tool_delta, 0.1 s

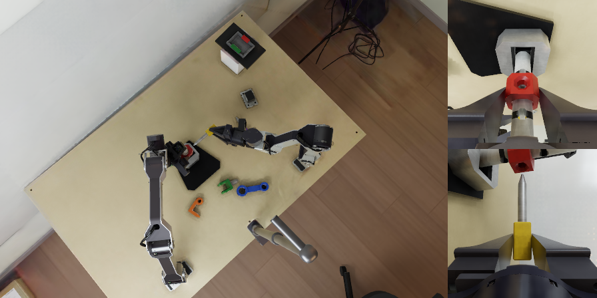R -42 1389 338, -93 23 29, -18 -96 19, 22. L -154 1386 248, 38 87 32, -66 1 75, 42. Camera 1495, 0 98 19, 100 0 0

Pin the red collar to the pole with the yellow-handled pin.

R502500502499499500485 L500500500500500500485
